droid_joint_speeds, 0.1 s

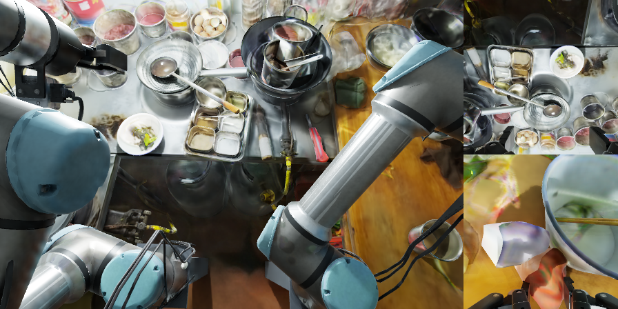R joints 51 -35 86 -156 -113 -145, 609 -673 88, -6 -46 -89, -97 -19 16, 41. L joints 72 -126 112 -103 -82 -15, 373 281 600, 46 0 -89, 1 100 1, 87. Camera 48 16 988, 38 2 -93, 3 -100 -1

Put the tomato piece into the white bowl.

[0.07, -0.27, 0.11, 0.19, -0.02, 0.08, 0.54, 0.00, 0.00, 0.00, 0.00, 0.00, 0.00, 0.00]
